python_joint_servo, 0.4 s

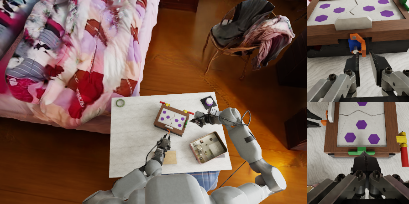R joints -37 34 4 95 14 -38 -64, 495 -217 159, 25 52 -81, 90 -44 0, 0. L joints 56 -65 30 -107 -34 20 -37, 436 -67 74, 78 -38 -50, -44 -90 0, 15. Camera 49 49 1391, 44 -2 -90, -6 -100 -1
right.servo_j([-0.646, 0.592, 0.072, 1.656, 0.242, -0.660, -1.116])
right.gripper.move(0.000)
left.servo_j([0.971, -1.126, 0.528, -1.870, -0.589, 0.354, -0.642])
left.gripper.move(0.015)

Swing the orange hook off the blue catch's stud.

left.servo_j([0.952, -1.146, 0.526, -1.834, -0.591, 0.348, -0.630])
